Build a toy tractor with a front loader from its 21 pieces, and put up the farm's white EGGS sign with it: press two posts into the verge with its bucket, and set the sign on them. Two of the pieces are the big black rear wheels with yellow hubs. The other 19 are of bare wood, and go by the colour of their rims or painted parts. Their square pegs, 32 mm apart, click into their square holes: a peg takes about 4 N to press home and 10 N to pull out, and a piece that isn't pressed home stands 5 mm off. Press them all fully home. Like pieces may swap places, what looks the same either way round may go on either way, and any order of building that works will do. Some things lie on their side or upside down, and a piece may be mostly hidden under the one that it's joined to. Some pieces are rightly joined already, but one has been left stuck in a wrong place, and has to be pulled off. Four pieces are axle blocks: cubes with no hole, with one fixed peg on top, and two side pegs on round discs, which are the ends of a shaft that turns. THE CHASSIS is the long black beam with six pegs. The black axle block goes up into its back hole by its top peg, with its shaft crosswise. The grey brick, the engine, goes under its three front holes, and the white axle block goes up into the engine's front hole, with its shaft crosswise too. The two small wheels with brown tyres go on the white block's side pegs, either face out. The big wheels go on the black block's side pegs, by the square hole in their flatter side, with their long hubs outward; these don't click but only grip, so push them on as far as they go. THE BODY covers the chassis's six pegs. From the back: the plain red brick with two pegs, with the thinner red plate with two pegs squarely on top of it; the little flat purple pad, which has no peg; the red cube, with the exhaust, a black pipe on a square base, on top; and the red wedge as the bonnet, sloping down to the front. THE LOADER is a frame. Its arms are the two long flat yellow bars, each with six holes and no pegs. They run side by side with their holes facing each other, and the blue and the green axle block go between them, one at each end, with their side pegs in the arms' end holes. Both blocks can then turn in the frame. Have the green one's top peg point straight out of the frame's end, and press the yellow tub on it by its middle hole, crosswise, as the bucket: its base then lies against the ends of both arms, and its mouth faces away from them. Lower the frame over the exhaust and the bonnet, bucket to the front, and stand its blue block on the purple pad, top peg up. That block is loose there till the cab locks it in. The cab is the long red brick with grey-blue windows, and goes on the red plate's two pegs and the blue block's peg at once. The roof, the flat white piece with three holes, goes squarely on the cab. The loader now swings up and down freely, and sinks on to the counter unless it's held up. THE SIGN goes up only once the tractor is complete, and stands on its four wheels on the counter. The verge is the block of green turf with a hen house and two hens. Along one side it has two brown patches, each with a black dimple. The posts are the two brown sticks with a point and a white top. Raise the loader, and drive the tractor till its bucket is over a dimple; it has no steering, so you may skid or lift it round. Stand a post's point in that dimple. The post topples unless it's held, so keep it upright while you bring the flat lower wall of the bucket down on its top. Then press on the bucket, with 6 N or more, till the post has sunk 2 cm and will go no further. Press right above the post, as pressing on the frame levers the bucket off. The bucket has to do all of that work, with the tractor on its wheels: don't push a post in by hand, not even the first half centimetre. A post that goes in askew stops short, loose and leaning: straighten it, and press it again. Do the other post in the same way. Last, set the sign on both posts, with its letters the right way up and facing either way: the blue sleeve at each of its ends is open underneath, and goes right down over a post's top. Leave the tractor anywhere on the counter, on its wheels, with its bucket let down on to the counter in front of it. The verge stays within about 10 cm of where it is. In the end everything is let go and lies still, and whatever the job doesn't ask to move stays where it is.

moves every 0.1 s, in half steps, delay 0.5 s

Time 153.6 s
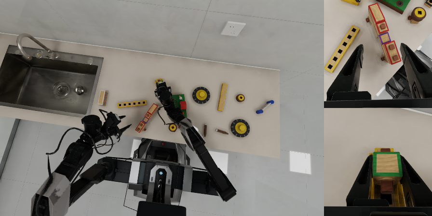C580 R499723334473532591596500528031 L458680267564563544558498418047

hold
hold
hold
hold
hold
hold
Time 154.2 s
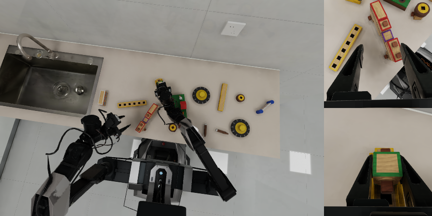C580 R499723334473532591596500528031 L457680268563564544558499418047

R498498499500500500517
R498498499500500500517
R500500500500500500515
hold
hold
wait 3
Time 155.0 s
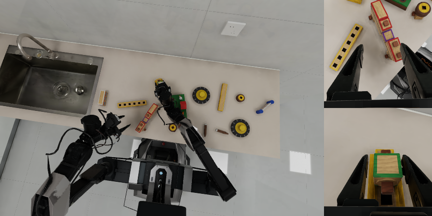C580 R498722334473532591596501528047 L457680268563564544558500418047

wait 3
R501486494
R502472490
R506444476493500501500
R508416466486500503500
R514414432468500503500
R522424405455500504500
R530446382446500503500
R533456375445504502500
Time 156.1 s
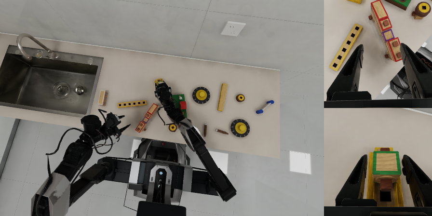C580 R499720333474534590596501528047 L457680268563564544558500418047

R534472371444508498500
R533480370445510496500
R532492368445514496500
R533496370446516494500
R533506375446518489500
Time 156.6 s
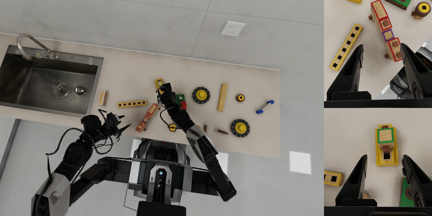C580 R505707310474566571597515521047 L457680268563564544558500418047

R531514378445522487500
R523524403451520487500
R518534425458518486500
R509538458471514487500
R502538479480508491500
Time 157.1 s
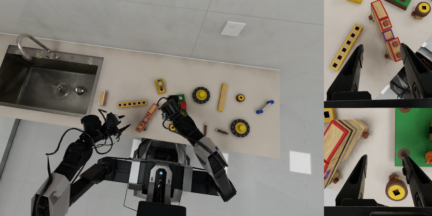C580 R514707278486594532599515498047 L457680268563564544558500418047

R499522493491504496500
R499508497
hold
hold
hold
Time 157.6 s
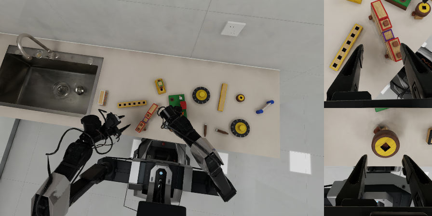C580 R518714262498600503598503480047 L457680268563564544558500418047

hold
R500500500500498500529
R500500500500500500529
R500500500500500500517
hold
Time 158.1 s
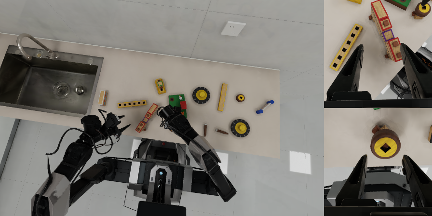C580 R518715262499600502598502480047 L457680268563564544558500418047

hold
hold
hold
R501518498
R501536498498502499500
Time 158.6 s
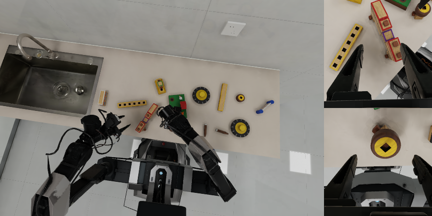C580 R518715262499600502598502480075 L457680268563564544558500418047

R502556495
R502566495
R505556493
R505542493
R503522497
R503510497
R501504498
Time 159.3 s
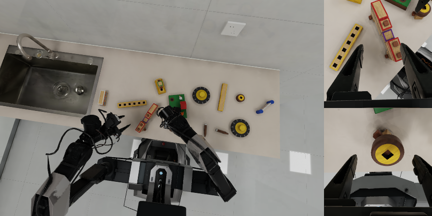C580 R518722262498600502598502479075 L457680268563564544558500418047

hold
hold
R501504498
hold
R501502498500502500460
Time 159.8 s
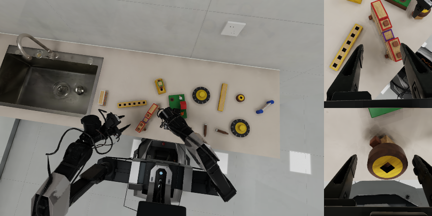C580 R518727261499600501598501479075 L457680268563564544558500418047

R501502498500502500460
R501500498500500500460
R500498500500500500460
R500500500500500500460
R500500500500500500460
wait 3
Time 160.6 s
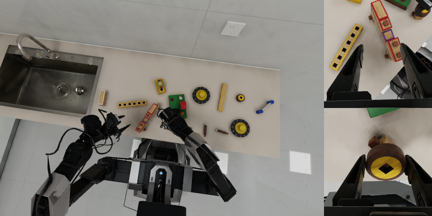C580 R518728261499600501598501478051 L457680268563564544558500418047

hold
R500486500 L500502504503508503500
R500472500 L502504510504516506500
R495444502503496512490 L507506525512536507500
R485420509508490527490 L509510534519554511500
R467410521520480550490 L507514538520554509500
R454416530528474567490 L508514536520552504500
R446430529533468569490 L510512526515536500500
R442440529537466566490 L509512519509520500500
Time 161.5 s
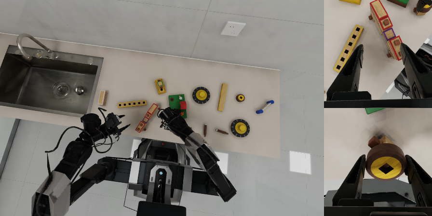C580 R518725260498600499598502480051 L458680269566564539545508411047

R436448531540464563490 L506508507504510500500
R436456531542462560490 L503502503
R435460533546460555490
R433466534549460552490
R430472535549462548490
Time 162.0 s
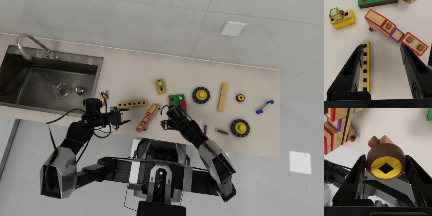C580 R504707266445583512583554512051 L460684276575563522507525403047

R430478535551462544490
R438482532546468535490
R445478531542474529490
R460482522529484519490
R472484514520490513490
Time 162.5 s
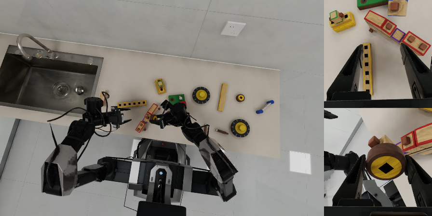C580 R486694272409540510537569562051 L460684276575562522506526404047

R486492507510494507490
R493492506505498504490
R498494504
R498492504
R499494502
